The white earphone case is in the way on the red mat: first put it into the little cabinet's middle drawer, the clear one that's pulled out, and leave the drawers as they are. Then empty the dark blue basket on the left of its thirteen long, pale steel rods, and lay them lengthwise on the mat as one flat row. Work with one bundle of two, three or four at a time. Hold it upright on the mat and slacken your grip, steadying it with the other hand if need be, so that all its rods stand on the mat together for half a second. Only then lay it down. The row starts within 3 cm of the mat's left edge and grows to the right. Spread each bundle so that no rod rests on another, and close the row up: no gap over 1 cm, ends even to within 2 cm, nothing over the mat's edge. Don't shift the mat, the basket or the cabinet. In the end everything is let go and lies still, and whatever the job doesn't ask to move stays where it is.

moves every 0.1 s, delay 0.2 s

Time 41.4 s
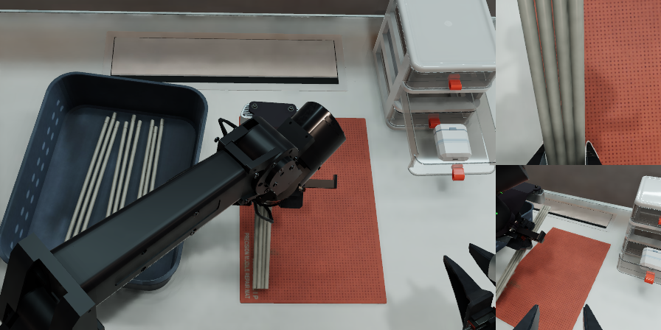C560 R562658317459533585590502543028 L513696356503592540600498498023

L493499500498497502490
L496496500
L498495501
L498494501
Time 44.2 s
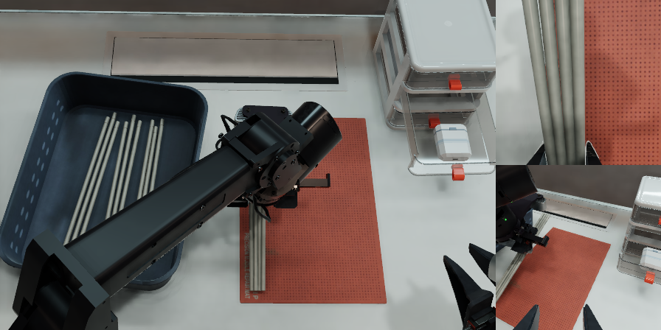C560 R562658317459533585590502543028 L511701357498593536600501502023

L501513502
L501514502
L501515502
L501517502
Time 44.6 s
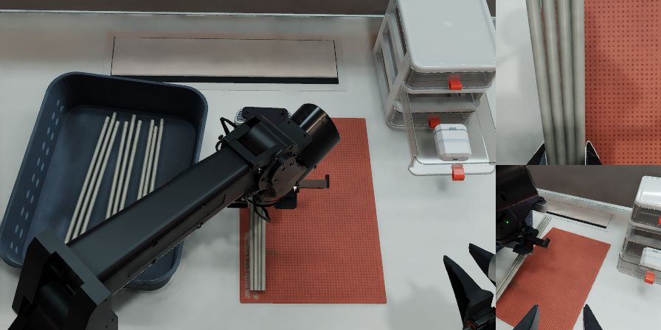C560 R562658317459533585590502543028 L511703358499593536600501502023

L501516501
L501516501
L500517501
L501515500
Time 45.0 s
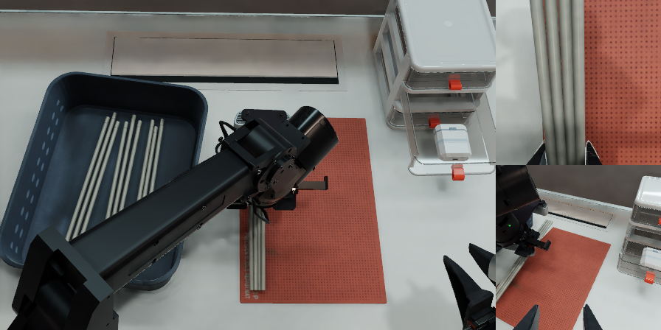C560 R562658317459533585590502543028 L511705358499593536600500502023

L501515500
L500515500
L500517500
L501517499
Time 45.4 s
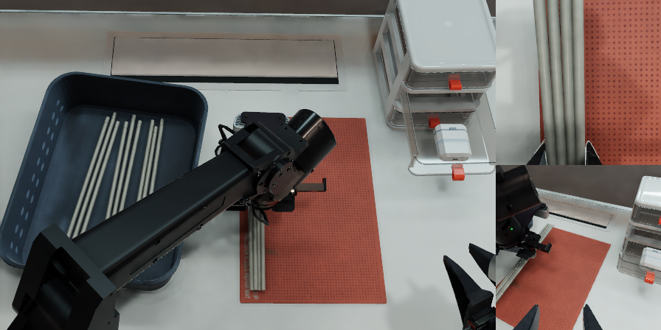C560 R562658317459533585590502543028 L511707359499593537600500502023

L501517499
L500517499
L500514499
L500512498
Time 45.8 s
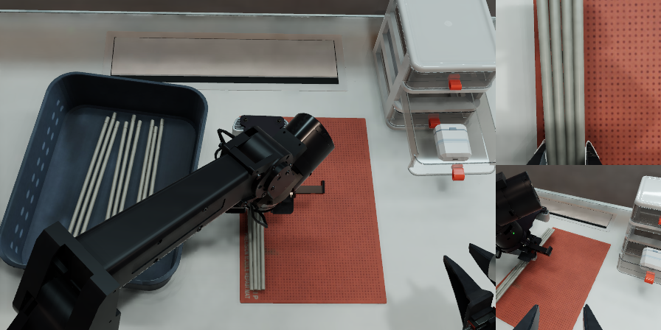C560 R562658317459533585590502543028 L510710359499593537600500502023

L500510498
L500509498
L500509498
L500509498
L500509498
L500508498
L500500500500500500490
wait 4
L500500500
L500500500500500500514
hold
hold
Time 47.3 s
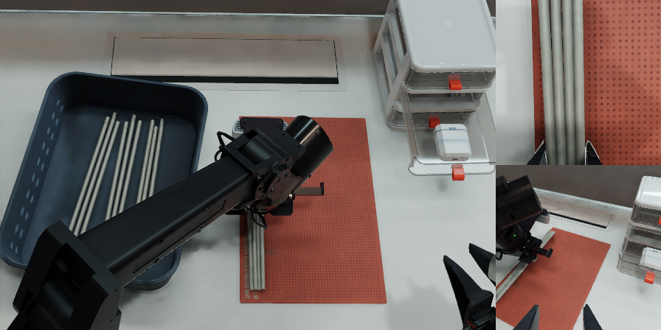C560 R562658317459533585590502543028 L510711359499593537600500503023

L503500499499500498493
L503500499499500498491
L502500499499500499494
hold
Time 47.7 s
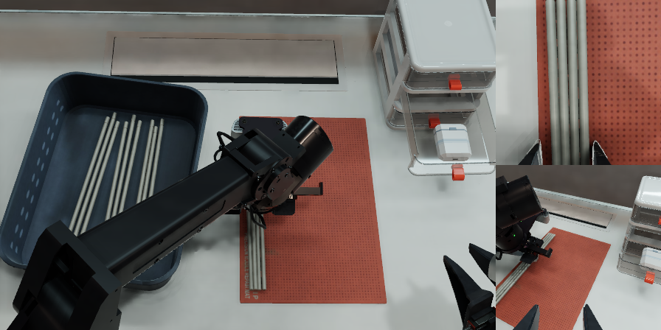C560 R562658317459533585590502543028 L510711359498593537600501503030

hold
hold
hold
hold
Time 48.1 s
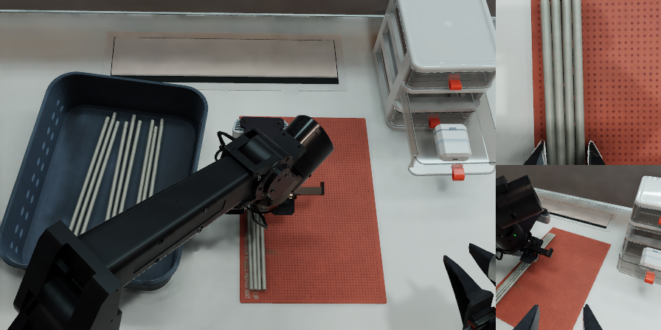C560 R562658317459533585590502543028 L510711359499593537600500502027

L499488495
L499476491
L494460487
L489447485
L476444485500500499520
L465451483498500500520
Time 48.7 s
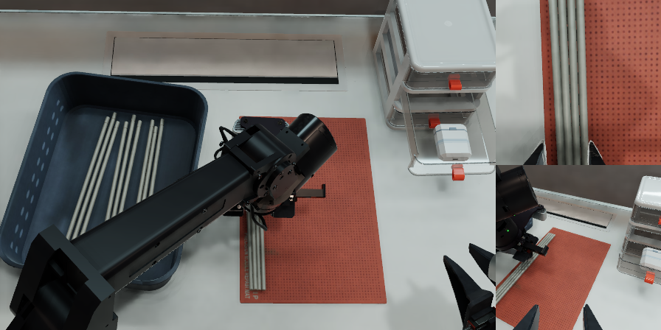C560 R562658317459533585590502543028 L509704355498594535600501502027

L459470490493502501512
L458483499490503501500
L459493502488504501500
L459496501487504502500
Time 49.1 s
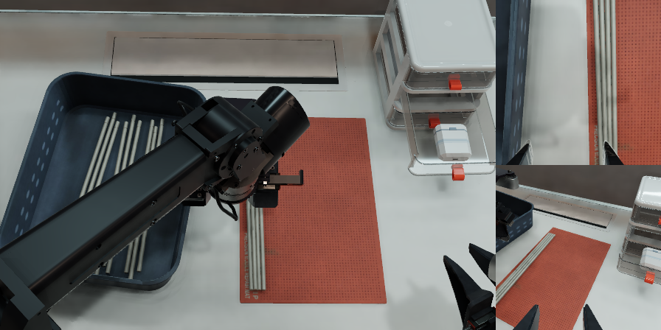C560 R562658317459533585590502543028 L498689350500596529600500501045

L463495502488505501500
L468495502490505501500
L475499501492504501500
L480500500493503501500
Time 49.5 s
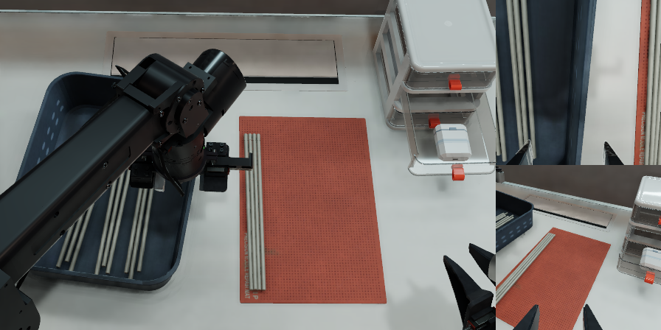C560 R562658317459533585590502543028 L484688352500599513600500498045

L484499500494503501500
L486498500495503501500
L487499501496502501500
L489499501497502501500
